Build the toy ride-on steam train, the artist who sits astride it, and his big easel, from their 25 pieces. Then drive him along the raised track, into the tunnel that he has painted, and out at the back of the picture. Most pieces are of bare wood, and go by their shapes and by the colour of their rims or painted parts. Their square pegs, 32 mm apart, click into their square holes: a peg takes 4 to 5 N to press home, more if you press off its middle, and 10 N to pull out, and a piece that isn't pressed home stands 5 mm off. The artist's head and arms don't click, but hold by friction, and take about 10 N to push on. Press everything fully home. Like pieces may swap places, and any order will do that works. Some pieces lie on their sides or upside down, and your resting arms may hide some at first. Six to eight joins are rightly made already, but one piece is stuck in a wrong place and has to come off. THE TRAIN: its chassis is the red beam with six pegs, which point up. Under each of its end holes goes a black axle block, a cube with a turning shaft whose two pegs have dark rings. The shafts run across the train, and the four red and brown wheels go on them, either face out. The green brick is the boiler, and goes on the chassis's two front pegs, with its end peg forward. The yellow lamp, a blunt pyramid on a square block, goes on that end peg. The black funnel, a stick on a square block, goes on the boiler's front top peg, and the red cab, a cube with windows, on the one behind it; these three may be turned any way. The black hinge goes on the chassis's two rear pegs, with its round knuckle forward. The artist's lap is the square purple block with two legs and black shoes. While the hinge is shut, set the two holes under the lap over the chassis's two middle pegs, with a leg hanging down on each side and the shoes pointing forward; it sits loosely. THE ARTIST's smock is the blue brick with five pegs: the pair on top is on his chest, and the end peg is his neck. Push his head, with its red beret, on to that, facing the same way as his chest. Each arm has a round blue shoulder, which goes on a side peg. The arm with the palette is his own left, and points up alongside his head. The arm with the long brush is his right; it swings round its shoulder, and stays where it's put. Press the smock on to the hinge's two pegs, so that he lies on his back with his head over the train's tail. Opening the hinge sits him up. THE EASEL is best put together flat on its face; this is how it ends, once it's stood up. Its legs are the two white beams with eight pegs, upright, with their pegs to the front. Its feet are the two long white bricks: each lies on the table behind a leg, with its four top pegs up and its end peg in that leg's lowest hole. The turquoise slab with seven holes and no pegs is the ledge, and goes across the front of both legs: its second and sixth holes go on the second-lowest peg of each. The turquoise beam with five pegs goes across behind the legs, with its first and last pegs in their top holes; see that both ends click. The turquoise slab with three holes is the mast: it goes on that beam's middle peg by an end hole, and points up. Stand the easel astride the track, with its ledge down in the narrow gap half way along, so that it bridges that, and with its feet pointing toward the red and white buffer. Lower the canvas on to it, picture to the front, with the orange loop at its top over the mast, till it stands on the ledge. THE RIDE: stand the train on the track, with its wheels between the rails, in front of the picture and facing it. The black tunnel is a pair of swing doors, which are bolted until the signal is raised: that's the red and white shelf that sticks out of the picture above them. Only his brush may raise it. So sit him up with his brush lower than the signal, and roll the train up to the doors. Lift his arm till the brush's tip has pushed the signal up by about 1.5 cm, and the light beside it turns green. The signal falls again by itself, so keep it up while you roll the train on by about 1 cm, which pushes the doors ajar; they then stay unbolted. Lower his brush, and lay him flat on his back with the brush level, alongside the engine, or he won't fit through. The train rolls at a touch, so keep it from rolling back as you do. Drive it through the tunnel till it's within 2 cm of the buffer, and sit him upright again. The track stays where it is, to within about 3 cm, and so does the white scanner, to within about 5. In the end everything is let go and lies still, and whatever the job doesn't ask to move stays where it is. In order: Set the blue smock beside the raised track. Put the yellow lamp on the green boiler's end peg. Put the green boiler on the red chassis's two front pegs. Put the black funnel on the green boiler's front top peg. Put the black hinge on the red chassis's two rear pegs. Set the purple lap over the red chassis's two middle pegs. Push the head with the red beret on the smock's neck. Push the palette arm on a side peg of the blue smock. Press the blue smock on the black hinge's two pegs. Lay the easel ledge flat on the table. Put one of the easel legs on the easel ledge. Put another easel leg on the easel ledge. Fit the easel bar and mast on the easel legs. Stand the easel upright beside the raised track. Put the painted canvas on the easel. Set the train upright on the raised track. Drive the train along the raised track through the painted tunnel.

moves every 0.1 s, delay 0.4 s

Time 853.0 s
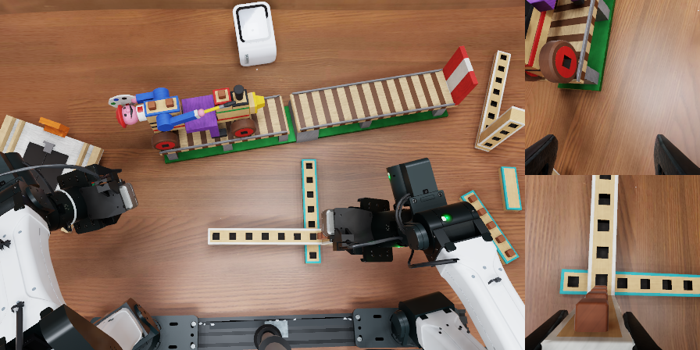C571 R534695288441580509499487599031 L438691307548572550532539413057

R509512492495502494490
R510514491494502493490
R511515490493502493490
R513517489493503492490
R515519488492503490490
R515520487492503490490
R514520487492503490490
R514520487492503490490
R515520488492503490490
R515520488492503490490
R515519488492503490490
R514519488492503490490
R514519488492503490490
R515519488492503490490
R516520488492505489490
R518521488492507488490
R520523488492506487490
R522524489492504485490
R522524491492503485490
R521521494494503486490
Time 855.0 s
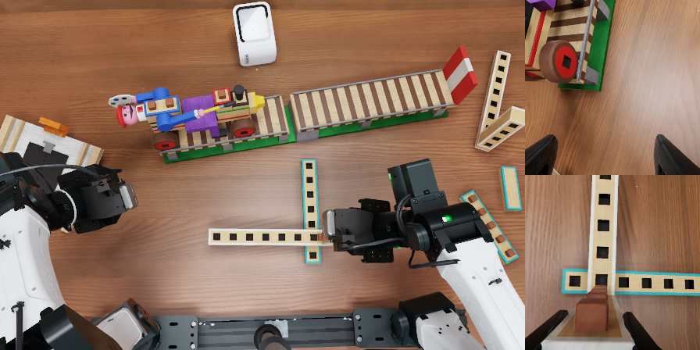C571 R534695287441580510500488599031 L438690307548572550532539413057

R524523494494504484490
R524523493494504484490
R523523493494504484490
R523523493494504484490
R523523493494504484490
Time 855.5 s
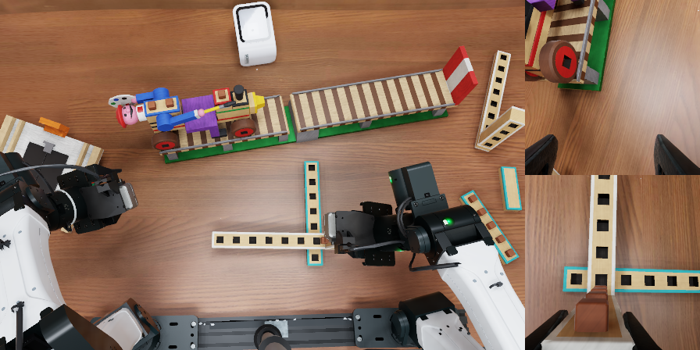C571 R535696286443582509500490599031 L438690307548572550532539413057

R523523493494503484490
R523523493494503484490
R523523493494503484490
R523523493494504484490
R523523493494504484490
R515520499493502485490
R506518505492500487490
R510524506490500481490
R515530505489499476490
R517530502490502477490
R519529499492506478490
R523530495495505481490
R525531494496503483490
R525530495497502484490
